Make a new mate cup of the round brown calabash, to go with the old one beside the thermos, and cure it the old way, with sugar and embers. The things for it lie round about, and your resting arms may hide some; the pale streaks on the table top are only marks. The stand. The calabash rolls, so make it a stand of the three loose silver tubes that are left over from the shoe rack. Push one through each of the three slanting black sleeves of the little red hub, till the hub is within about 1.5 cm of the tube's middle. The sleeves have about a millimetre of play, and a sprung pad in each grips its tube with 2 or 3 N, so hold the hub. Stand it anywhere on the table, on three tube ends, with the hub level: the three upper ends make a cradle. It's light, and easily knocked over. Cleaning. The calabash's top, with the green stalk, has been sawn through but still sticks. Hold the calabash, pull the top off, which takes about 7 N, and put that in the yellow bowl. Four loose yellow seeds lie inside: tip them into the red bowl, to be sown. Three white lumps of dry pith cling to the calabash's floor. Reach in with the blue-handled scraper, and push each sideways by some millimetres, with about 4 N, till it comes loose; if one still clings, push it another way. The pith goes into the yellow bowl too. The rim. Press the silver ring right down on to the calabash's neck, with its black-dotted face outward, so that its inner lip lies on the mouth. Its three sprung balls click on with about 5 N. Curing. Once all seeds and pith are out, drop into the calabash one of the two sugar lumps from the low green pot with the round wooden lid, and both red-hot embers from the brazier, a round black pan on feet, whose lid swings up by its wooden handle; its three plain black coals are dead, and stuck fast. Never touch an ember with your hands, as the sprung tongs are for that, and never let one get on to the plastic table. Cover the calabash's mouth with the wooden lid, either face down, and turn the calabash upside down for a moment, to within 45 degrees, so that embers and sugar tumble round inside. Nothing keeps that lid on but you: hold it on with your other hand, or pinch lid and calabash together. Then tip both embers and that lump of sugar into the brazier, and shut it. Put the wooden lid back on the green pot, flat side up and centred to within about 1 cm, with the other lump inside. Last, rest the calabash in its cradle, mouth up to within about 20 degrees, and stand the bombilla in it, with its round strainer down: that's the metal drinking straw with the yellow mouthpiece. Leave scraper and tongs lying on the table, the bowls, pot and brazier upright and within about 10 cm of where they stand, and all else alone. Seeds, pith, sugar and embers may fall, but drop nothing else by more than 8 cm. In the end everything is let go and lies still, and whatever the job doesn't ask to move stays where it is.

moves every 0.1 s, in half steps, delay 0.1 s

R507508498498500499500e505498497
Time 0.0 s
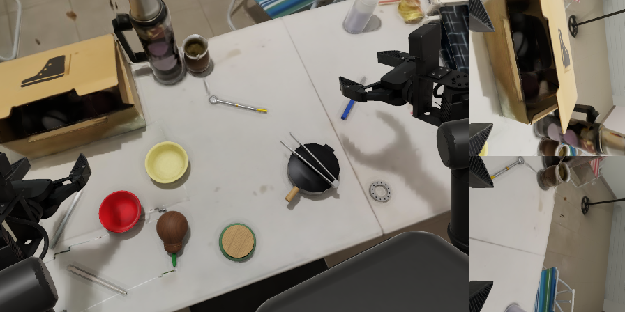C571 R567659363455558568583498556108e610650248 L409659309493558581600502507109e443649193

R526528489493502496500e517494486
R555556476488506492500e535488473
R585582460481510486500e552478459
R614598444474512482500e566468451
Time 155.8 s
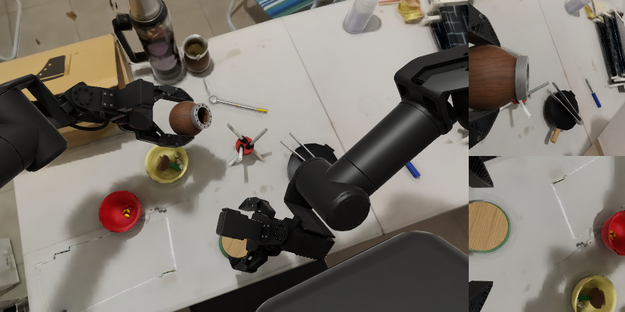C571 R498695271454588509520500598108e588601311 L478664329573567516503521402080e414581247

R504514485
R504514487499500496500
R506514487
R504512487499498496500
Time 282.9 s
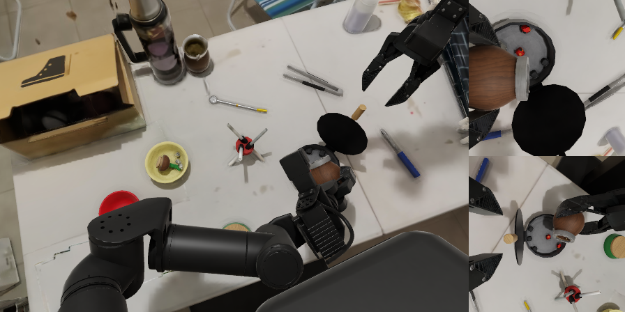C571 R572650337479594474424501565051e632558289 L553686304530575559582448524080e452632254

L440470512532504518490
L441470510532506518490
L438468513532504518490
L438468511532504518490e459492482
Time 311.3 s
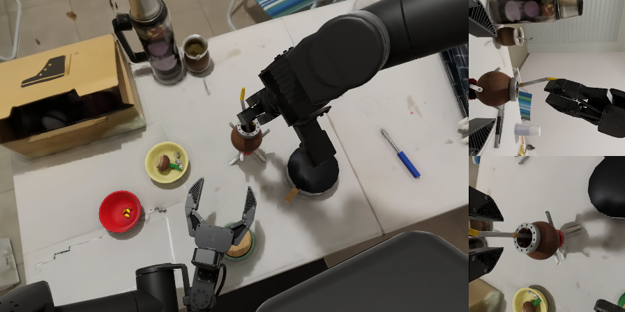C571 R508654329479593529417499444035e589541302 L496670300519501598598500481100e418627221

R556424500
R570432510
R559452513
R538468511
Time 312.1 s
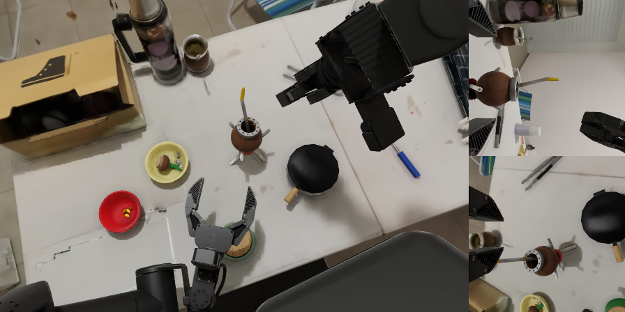C571 R526637330479593530417499444035e609535292 L496670300519501598598500481100e418627221

R513490504
R512490503
R512490503
R510490503
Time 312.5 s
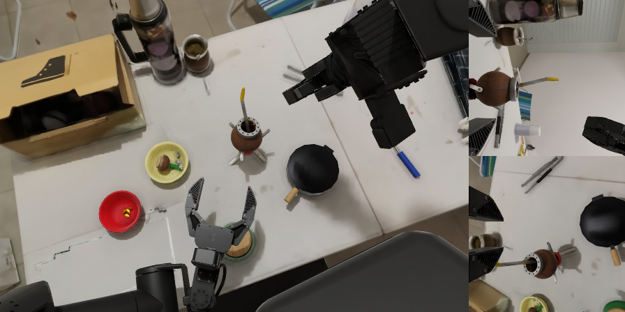C571 R528635330479593530417499444035e611535291 L496670300519501598598500481100e418627221

R505494504
R501496502
hold
hold
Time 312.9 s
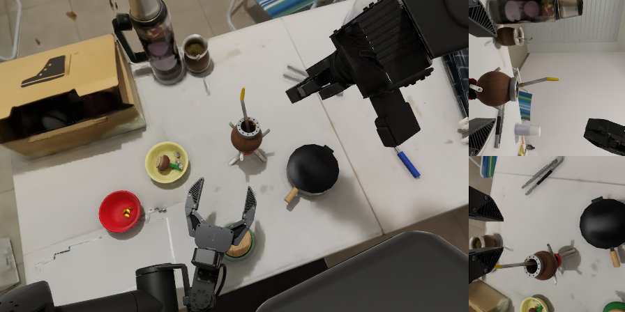C571 R529635331479593530417499444035e612535290 L496670300519501598598500481100e418627221

hold
hold
hold
hold
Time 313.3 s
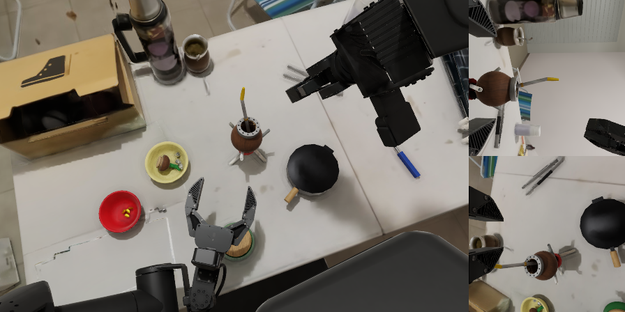C571 R529635331479593530417499444035e612535290 L496670300519501598598500481100e418627221

hold
hold
hold
hold
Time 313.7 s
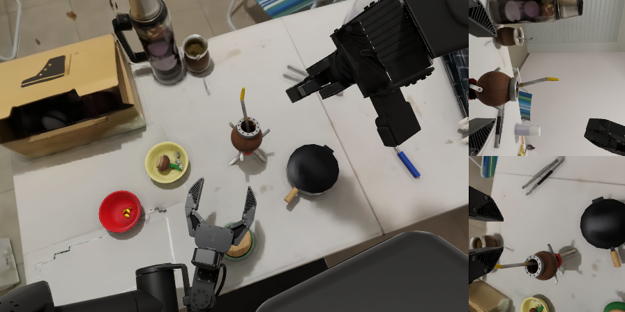C571 R529634331479593530417499444035e612535290 L496670300519501598598500481100e418627221

hold
hold
hold
hold
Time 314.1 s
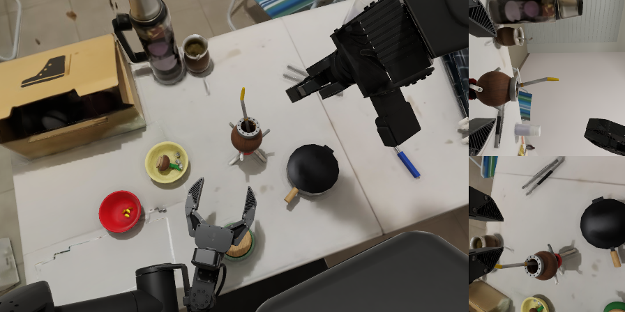C571 R529634331479593530417499444035e612535290 L496670300519501598598500481100e418627221

done
